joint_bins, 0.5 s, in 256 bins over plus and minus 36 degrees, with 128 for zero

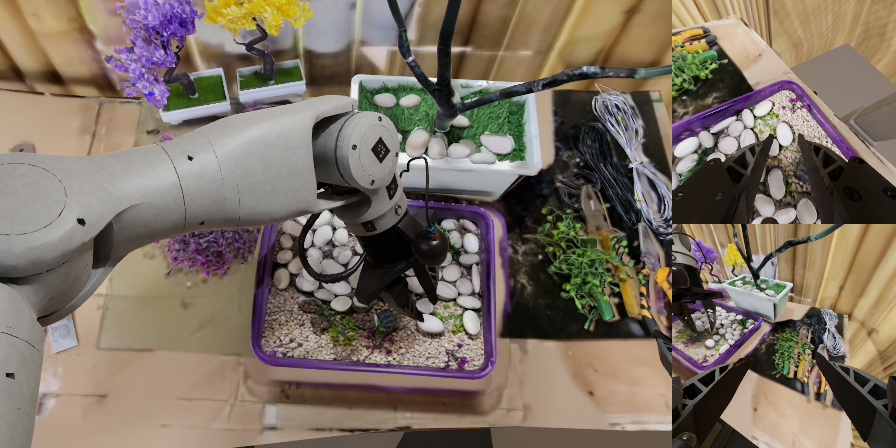R joints -124 -78 153 -120 0 28 82, 255 -409 175, 75 31 -59, 38 -93 0, 82. L joints 15 -83 17 -66 -40 8 -63, 305 -140 70, -46 -41 -79, -78 61 14, 36. Camera 110 -20 827, 38 -1 -92, -2 -100 0

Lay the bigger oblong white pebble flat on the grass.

128 128 128 128 128 128 128 255 136 123 131 133 131 126 134 111
